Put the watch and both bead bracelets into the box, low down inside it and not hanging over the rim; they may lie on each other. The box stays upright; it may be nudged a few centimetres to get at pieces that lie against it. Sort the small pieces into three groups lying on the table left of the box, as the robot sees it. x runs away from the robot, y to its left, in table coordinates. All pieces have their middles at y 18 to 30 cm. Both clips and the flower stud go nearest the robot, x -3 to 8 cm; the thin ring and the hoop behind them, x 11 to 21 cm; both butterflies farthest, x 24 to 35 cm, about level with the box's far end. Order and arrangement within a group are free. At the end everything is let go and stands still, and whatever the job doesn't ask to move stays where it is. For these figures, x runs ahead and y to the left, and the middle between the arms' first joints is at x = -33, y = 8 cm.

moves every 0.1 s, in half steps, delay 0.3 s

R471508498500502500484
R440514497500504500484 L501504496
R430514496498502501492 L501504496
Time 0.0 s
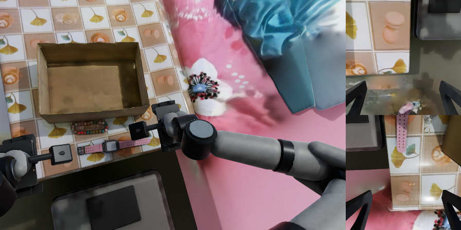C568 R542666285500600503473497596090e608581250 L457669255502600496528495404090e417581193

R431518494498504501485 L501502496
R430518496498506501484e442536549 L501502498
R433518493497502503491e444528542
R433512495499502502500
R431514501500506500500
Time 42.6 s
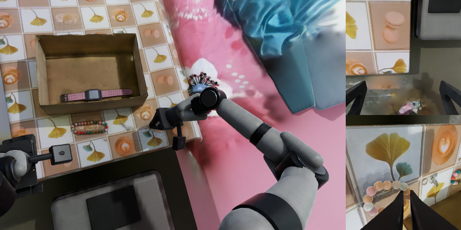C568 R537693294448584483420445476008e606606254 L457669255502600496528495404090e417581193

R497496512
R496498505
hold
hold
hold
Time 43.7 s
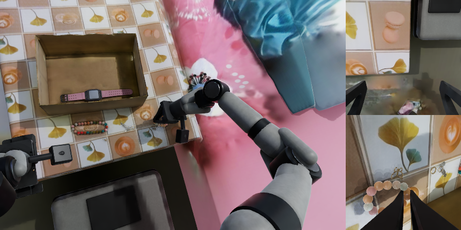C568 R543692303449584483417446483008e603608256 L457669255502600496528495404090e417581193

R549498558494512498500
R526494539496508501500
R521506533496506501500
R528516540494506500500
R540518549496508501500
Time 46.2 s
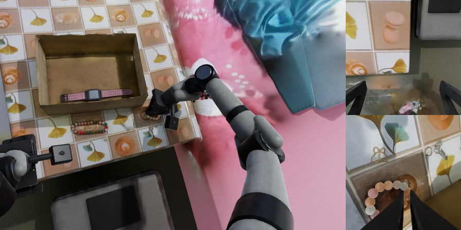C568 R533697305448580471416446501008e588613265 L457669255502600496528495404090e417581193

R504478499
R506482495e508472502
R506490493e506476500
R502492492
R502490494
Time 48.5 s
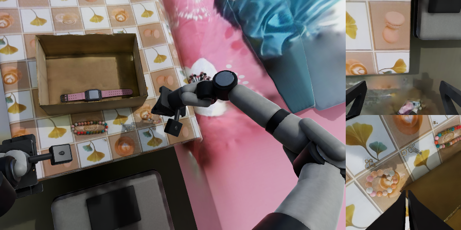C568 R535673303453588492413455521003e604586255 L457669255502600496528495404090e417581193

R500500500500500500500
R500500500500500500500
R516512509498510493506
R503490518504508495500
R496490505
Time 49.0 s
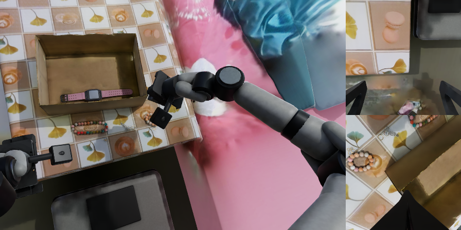C568 R531664307459591503414460532000e605576252 L457669255502600496528495404090e417581193

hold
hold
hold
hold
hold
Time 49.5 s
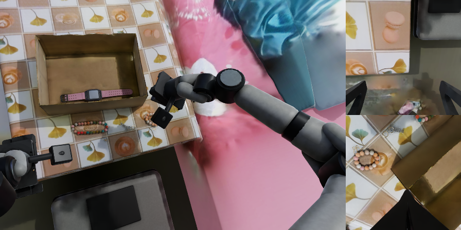C568 R532663309461592505415461535000e606576251 L457669255502600496528495404090e417581193

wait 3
R522520490500492487522
R542538477499484477522
R533532479499486481515
R533544479497488480500
R535554479499486477500
R529550479497488480500
R525552478497486480500
R525552485500486479500
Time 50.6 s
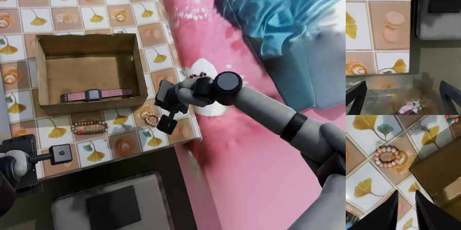C568 R540671306478597503406478524022e605577252 L457669255502600496528495404090e417581193

R523552484497486480500
R512548487496490486500
R503538497498494491500
R497532497500496494500
R499526496500496494500
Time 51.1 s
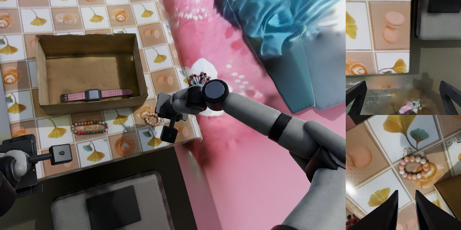C568 R546683302493600501401493514022e603582255 L457669255502600496528495404090e417581193

R502522499500498494500
R504518499
R502516499499498496500
R502516499
R502516499
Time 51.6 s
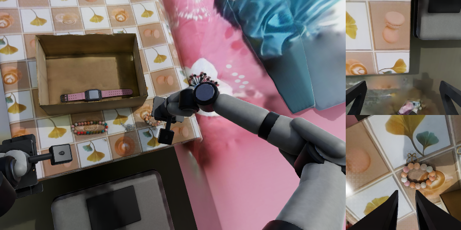C568 R545688302497600500401497511022e601585257 L457669255502600496528495404090e417581193

R503516497499498498500
R502512499
R501506498
R502504499
R504504499
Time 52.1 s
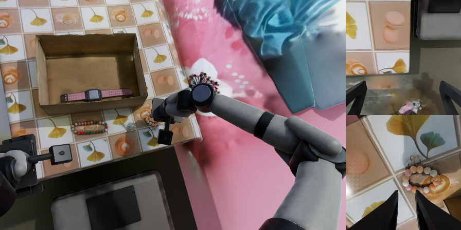C568 R545691302499600500400499509022e600587258 L457669255502600496528495404090e417581193

R504502499
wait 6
R501510496
R502520494499498498500
R500524492
R498518493
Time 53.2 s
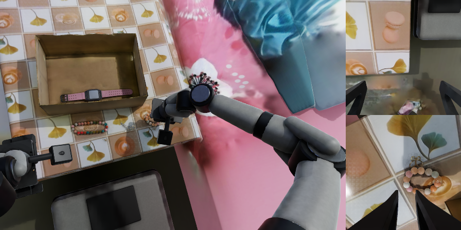C568 R546692302500600500400500509022e600588258 L457669255502600496528495404090e417581193

R497512497
R498512501
R496512501
R496512501
R495512503
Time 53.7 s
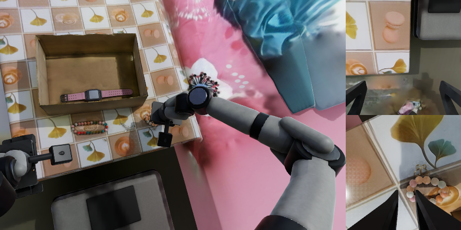C568 R546696300501600499400501508022e599590259 L457669255502600496528495404090e417581193

R495508503
R495504503501500502495
R494500505501500502495
R496500505501502502492
R497500503502502501493
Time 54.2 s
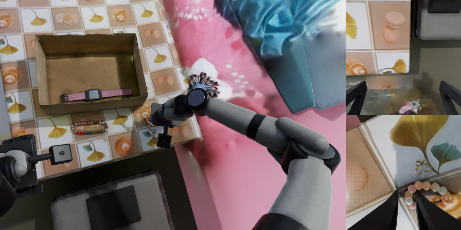C568 R546699300501600499400501508020e598591259 L457669255502600496528495404090e417581193

R496500501502500501494
R496498501500500500495
R498498501500500500495
R498498499499500502495
R498500499500500500495
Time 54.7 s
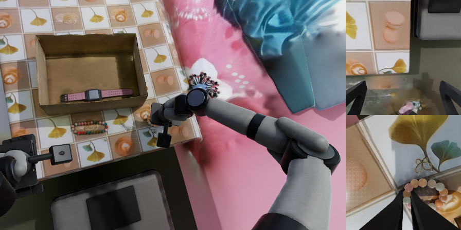C568 R546699301501600500400501508009e598591259 L457669255502600496528495404090e417581193

R498500499500500500506
R500488500
R500476500
R505430497500516500500
R516390496500532500500
R517370505502540499500
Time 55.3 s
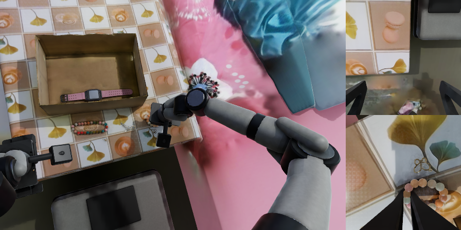C568 R545697300500600500400500508009e600589258 L457669255502600496528495404090e417581193

R516372511503542497500
R487388523501540498500
R463398541502538499500
R445434551502532499500
R436464548502524501500
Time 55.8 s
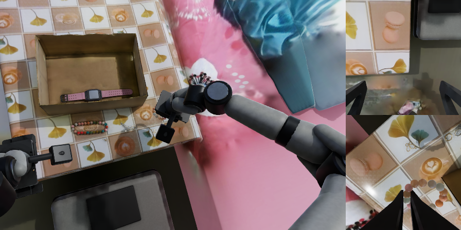C568 R546670300500600498408501539009e604576253 L457669255502600496528495404090e417581193

R437486544498522501500
R462494530498518499500
R459496532500518500500
R451498538498520499500
R440498549500524500500
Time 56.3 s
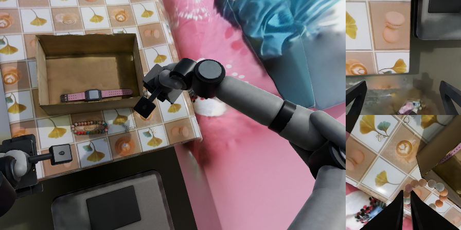C568 R533660312500600500419500559009e598576258 L457669255502600496528495404090e417581193

R452498530498516501500
R455508526498516501500
R455512539498522499500
R444516548498524499500
R450510527498514499500
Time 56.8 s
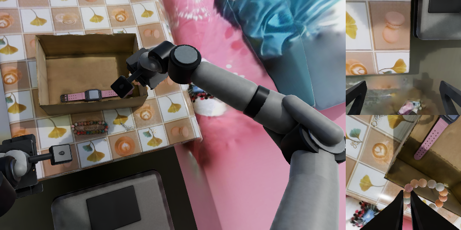C568 R522660321500600500430500572009e588581265 L457669255502600496528495404090e417581193

R460526524500516500500
R467542528500522500500
R463556535500526500500
R465538519500516500500
R476544512499516502500
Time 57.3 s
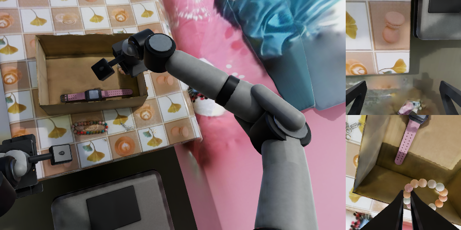C568 R513666331500600500445500584009e576588271 L457669255502600496528495404090e417581193

R486556513502520501500
R494576513502526501500
R493558502500516500500
R492548498500506500500
R498538508
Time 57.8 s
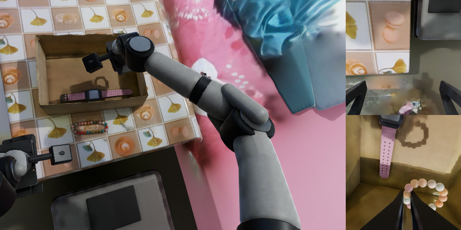C568 R508680335500600500461500592009e567598273 L457669255502600496528495404090e417581193

R500540508
R500540500500502500500
R496528501
R496520505
R498516506
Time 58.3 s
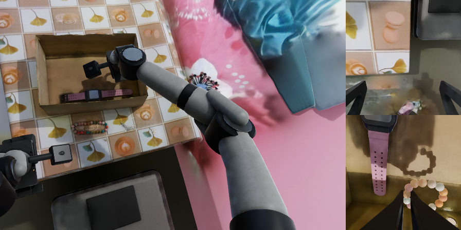C568 R507691334501600499465501594009e562604273 L457669255502600496528495404090e417581193

R499514504
R499510504
R499508504
R501508504
R501510504
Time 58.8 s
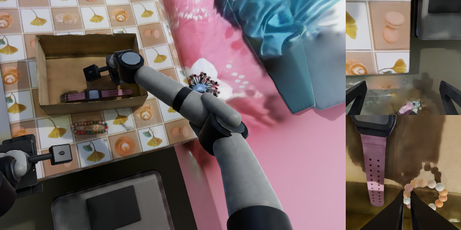C568 R507695334500600499465501594009e561607273 L457669255502600496528495404090e417581193

R501510504
R499504504502502501514
R499500504500502500513
R498498506499500502509
R501498504
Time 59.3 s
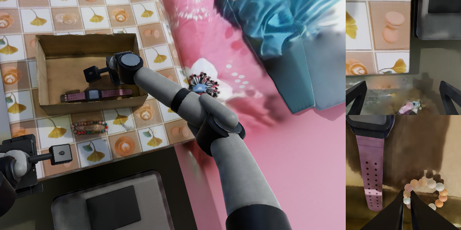C568 R507697334500600500465501594012e560608273 L457669255502600496528495404089e417581193

R503500503
hold
hold
hold
hold
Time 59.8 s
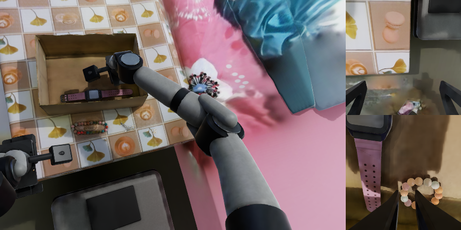C568 R506697335499600499465500594020e560608273 L457669255502600496528495404089e417582194

hold
R500490500 L519510520502502501475
R502482501 L538520540502506501475
R502478501 L551522546502508501486
R498452499 L552522542500508500476
R495432496 L549524539500508500475e521526563
R498418499 L548524541502508501486e524524561
R500442500 L535512531
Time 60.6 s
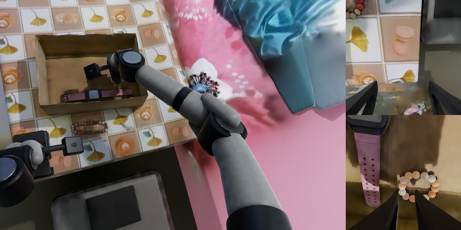C568 R507693335499600500465500594020e561606273 L464673264501600497525497403052e419588203

R509446497 L534508539504506499489
R514442489 L535516544504506501487
R517426492 L544520550504506501493
R511442499 L538512532
R527452493 L535514529502504501500
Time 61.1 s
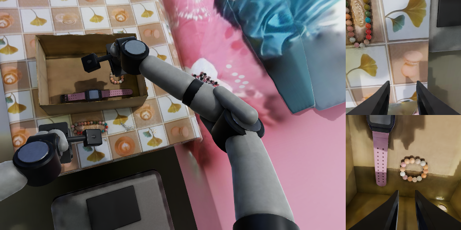C568 R507678334499600499465500594020e567598273 L473678272501600498520498402023e423594214

R544458484 L533522535501504502500
R560448487 L546528543502508501500
R543460496 L538518526501506498500
R547478489 L527530514498504499500
R557492477 L523544515498504499500
